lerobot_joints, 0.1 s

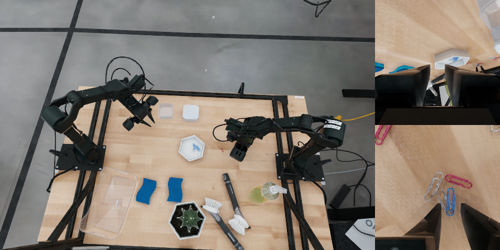R joints -22 92 42 -39 1 6, 89 -243 21, 0 0 -100, 88 -47 0, 18. L joints 53 93 55 -45 45 93, 152 186 101, -37 -60 -71, 76 -64 15, 19. Camera -253 18 1052, 39 0 -92, 5 -100 2
{"right_j1.pos": -22.0, "right_j2.pos": 92.3, "right_j3.pos": 42.1, "right_j4.pos": -39.3, "right_j5.pos": 0.7, "right_j6.pos": 6.2, "right_grip.pos": 23, "left_j1.pos": 52.6, "left_j2.pos": 92.9, "left_j3.pos": 55.1, "left_j4.pos": -45.3, "left_j5.pos": 44.7, "left_j6.pos": 92.9, "left_grip.pos": 24}

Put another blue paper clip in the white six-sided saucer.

{"right_j1.pos": -21.9, "right_j2.pos": 93.4, "right_j3.pos": 41.6, "right_j4.pos": -38.0, "right_j5.pos": 0.8, "right_j6.pos": 6.0, "right_grip.pos": 21, "left_j1.pos": 52.6, "left_j2.pos": 92.9, "left_j3.pos": 55.1, "left_j4.pos": -45.3, "left_j5.pos": 44.7, "left_j6.pos": 92.9, "left_grip.pos": 26}
